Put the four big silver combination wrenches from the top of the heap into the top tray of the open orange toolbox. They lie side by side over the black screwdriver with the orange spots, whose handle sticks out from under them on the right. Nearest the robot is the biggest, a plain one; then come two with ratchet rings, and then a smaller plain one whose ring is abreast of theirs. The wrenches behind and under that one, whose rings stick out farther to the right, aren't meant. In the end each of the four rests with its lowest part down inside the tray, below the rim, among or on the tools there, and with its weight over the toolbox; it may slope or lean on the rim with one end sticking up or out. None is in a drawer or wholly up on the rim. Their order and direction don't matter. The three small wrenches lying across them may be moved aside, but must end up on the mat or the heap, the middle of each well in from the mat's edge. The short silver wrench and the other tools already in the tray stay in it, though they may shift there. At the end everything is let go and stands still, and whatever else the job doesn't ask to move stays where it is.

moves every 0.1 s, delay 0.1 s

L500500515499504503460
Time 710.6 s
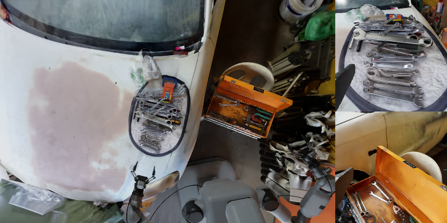C588 R683840229448525581584502554101e697860090 L463839193523527594597501475100e493850051

L500499530498508506460
L500499536498510507460e454473524
L499500536497509507460e457471525
L498502536496508507463
L499500536497508507475
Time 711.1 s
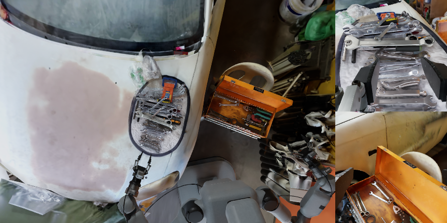C588 R683840229448525581584502554101e697860090 L463839208533533588592510462041e476842061

L499500535496508507489
L501500536495508507500
L501499536495507507500
L501500535495507508500e473481542
L502500536494507508500e475482545
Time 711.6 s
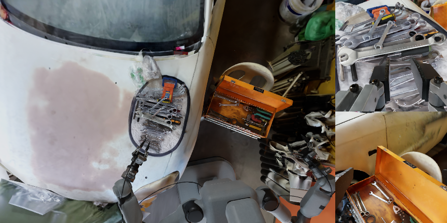C588 R683840229448525581584502554101e697860090 L464839226540545580584518448024e459833081

L502500536494506508500
L504500536493505508500
L504500536492505508500
L506498536492505508500
L506499536492504508500
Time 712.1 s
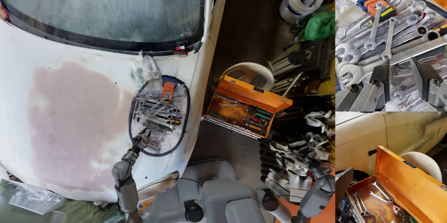C588 R683840229448525581584502554101e697860090 L466841244539561568574522437024e448827106

L507498537491503509500
L507497533492503508500
L510496533491502508500
L508500533489500509500
L510499528491501508500
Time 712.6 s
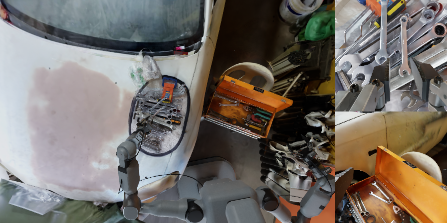C588 R683840229448525581584502554101e697860090 L469842260531578554568522430024e447820133

L506500523492500507500
L503501520492499507500
L503501518492499507500
L501500514494498506500e516466520
L500500509496498504500e512474511
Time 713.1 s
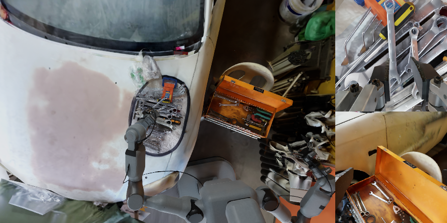C588 R683840229448525581584502554101e697860090 L474842271522588542565519426024e453804151

L498500507497499504500
L499500507497499503500
L502500507497499502500
L502500506497499502500e512480508
L501500505497499502500e512479506
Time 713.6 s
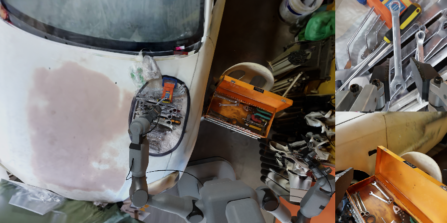C588 R683840229448525581584502554101e697860090 L475843275517591537565518426024e458795157

L497500505498499504500
L498500505498499503500
L500500504
L500500502e507488502
Le505489499
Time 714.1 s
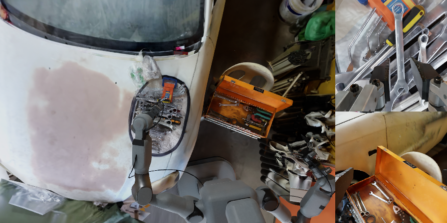C588 R683840229448525581584502554101e697860090 L476843277514593534565517426024e462789160

L496500500
hold
hold
hold
hold
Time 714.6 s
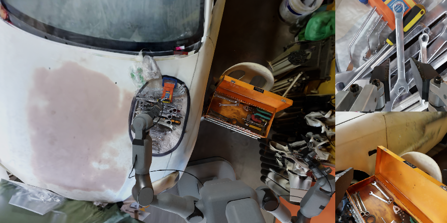C588 R683840229448525581584502554101e697860090 L475843277513593534565517426024e463787160

hold
hold
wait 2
L502509503
L504518505
L506523503498501499500
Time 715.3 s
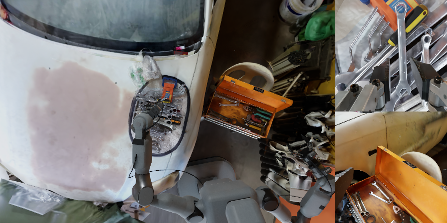C588 R683840229448525581584502554101e697860090 L475844278513593535565518427024e464787160

L505519502e505494503
L503512502e507489501
L498509501
L500509501
L502509501
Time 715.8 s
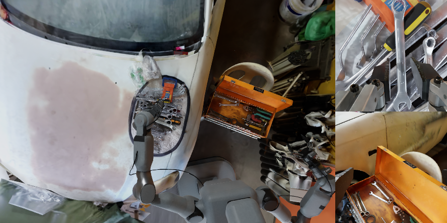C588 R683840229448525581584502554101e697860090 L477851280514593533565517426024e465786162

L503509501e506491501
L503507501e508489501
L498506500
L499506500
L501506501
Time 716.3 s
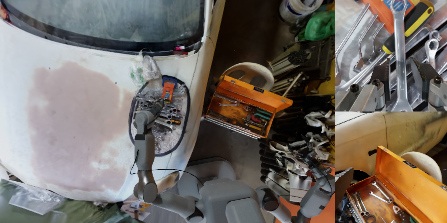C588 R683840229448525581584502554101e697860090 L477854281514593533565517426024e467784163

L502505500e505494501
L502503499e505493500
L498501499
hold
hold
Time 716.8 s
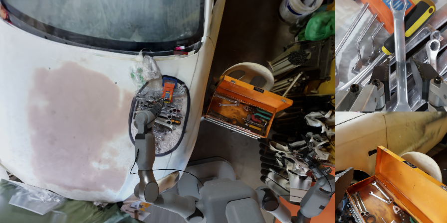C588 R683840229448525581584502554101e697860090 L478855281514593533565516426024e468782163

hold
hold
L500501499500500500476
L500501499500500500476
L500501500500500500486
L500500500500500500490
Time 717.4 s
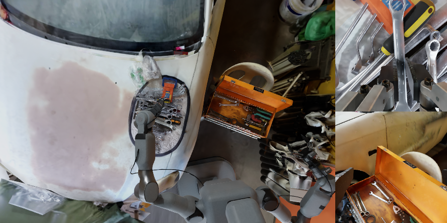C588 R683840229448525581584502554101e697860090 L478855281514593533565516426011e468782163

L500500500500500500490
L500500500500500500490
L500495500
L500490500
L500476501
L500464501e516479500
L499472503e513483500
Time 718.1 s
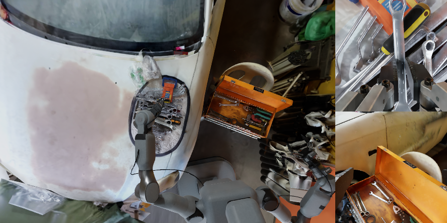C588 R683840229448525581584502554101e697860090 L478850280515594532565515425011e469781163

L496488502
L497499500
hold
hold
L494501486
L489503473501500499490
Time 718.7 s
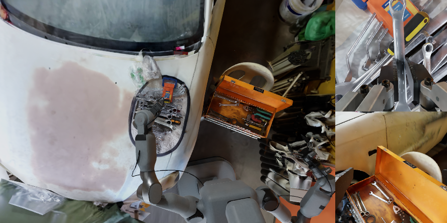C588 R683840229448525581584502554101e697860090 L478846280514593533565516426011e472777162

L487504466
L489504466501500498490e486496463
L490503466e489495462
L487503465501500499490
L488504466
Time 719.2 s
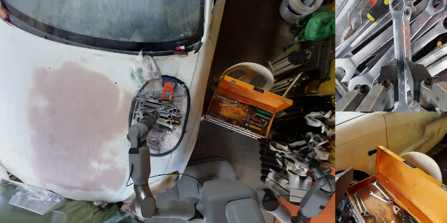C588 R683840229448525581584502554101e697860090 L471848264516593534566516426011e464777145

L489504466502500499490
L490503467e492503462
L490503467502500498490e495503463
L488504466
L487506466501500499490
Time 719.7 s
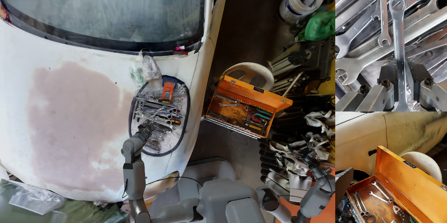C588 R683840229448525581584502554101e697860090 L465850247518591537566516427011e459781127

L491512469501501498490
L492518472
L494522474e496513472
L498512485501500499490e503499483
L498513493
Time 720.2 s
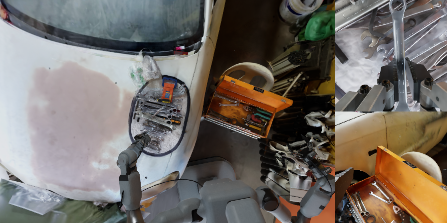C588 R683840229448525581584502554101e697860090 L460858233520590537566516427011e455790113

L499517496
L501520496
L501515497e501499498
L500511499e503494499
L499509498
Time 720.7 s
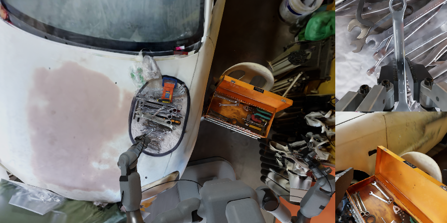C588 R683840229448525581584502554101e697860090 L459866231520590538566516427011e455791110

L500508498
L501506499
L500504500e503494500
L500504501e503492501
L499505500
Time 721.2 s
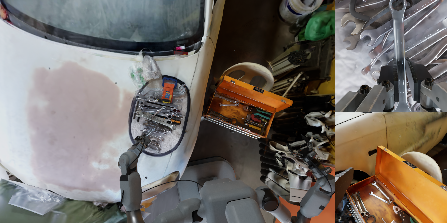C588 R683840229448525581584502554101e697860090 L459869231520590538566516427011e455790110

L501506499
L501504500
L501502500
Le502496501
Le502496501
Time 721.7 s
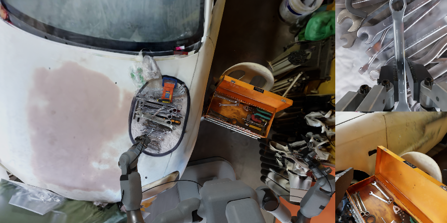C588 R683840229448525581584502554101e697860090 L459871230520590538566516427011e456789111

hold
hold
L500500500500501500514
L500500500500500500509
L500500500500500500507
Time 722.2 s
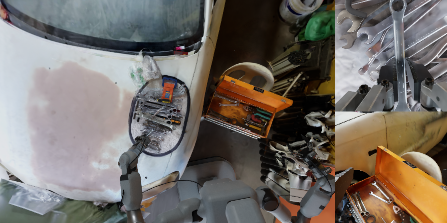C588 R683840229448525581584502554101e697860090 L459871230520590538566516427015e456788111

hold
hold
hold
L498489495
L495478490
L500461510
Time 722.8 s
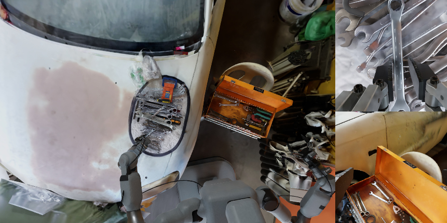C588 R683840229448525581584502554101e697860090 L459870229520591537566515426019e456788110

L506453529500499502500
L511461536498500504500
L511475534497500504500
L511483531496500504500
L512487531495500505500e525471544
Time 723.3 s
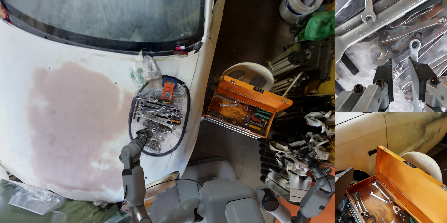C588 R683840229448525581584502554101e697860090 L463852241517593534565515426019e463775123

L512490530495500505500e527473543
L509494525496500505500
L506495521497499503500
L504496513
L503496511499500502500e516490516
